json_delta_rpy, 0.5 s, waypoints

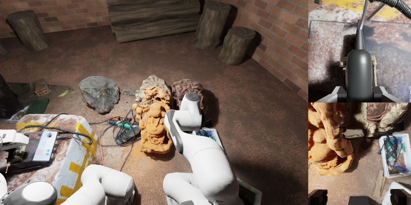R 338 -193 473, 3 -2 -100, 1 -100 2, 77. L 121 727 518, 7 6 -100, 32 -95 -4, 28. Camera -123 -29 1259, 63 3 -78, 5 -100 0

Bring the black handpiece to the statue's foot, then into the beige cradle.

{"left": {"position": {"x": -3.6, "y": -6.0, "z": -6.1}, "rotation": {"roll": -2.3, "pitch": -1.4, "yaw": 1.5}, "grip": 0.34}}
